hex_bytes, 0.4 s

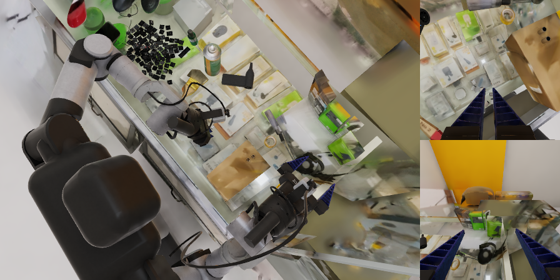R 307 1093 126, 73 24 64, 67 -1 -75, 103. L 1 1319 287, 48 88 -1, 22 -13 -97, 17. Camera 1379, 0 98 20, 100 0 0

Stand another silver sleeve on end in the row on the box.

8008008008008008000007BA7AB83D86466375DD89
